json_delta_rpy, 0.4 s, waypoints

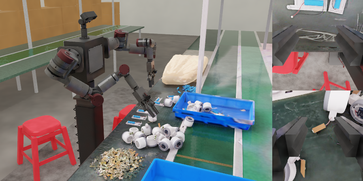R 495 -96 99, 66 -9 -74, -20 -98 -6, 37. L 335 355 139, 7 1 -100, 1 -100 -1, 51. Camera 932 -1681 863, -32 88 -34, 94 34 0

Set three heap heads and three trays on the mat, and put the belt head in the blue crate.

{"right": {"position": {"x": 11.4, "y": -12.6, "z": 2.6}, "rotation": {"roll": -2.3, "pitch": 2.3, "yaw": -12.7}}, "left": {"position": {"x": -0.1, "y": 0.1, "z": 0.1}, "grip": 0.64}}
